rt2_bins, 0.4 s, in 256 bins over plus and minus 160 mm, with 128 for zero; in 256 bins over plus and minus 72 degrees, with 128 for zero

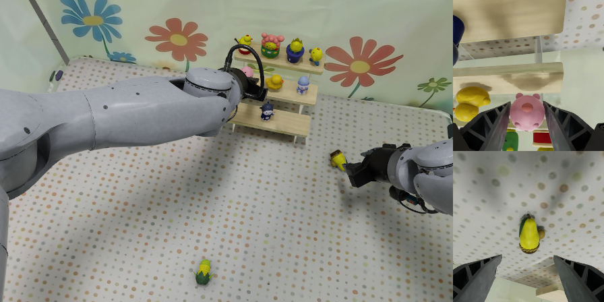R 496 -216 68, 42 37 -83, -65 76 1, 50. L 629 48 132, 73 -20 -65, 22 97 -5, 32. Camera 112 -3 819, 43 8 -90, 18 -98 0

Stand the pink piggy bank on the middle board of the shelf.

0 130 131 120 128 128 128 91 129 128 126 128 128 128 211
